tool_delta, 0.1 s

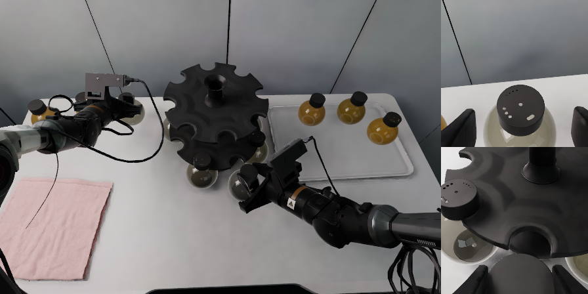R 76 556 295, -56 50 66, 78 5 62, 40. L -261 554 513, 6 50 86, 100 -1 -6, 63. Camera 687, 2 84 55, 100 -2 0

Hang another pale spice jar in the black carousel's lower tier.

R505504509500502500495 L500500500500500500501
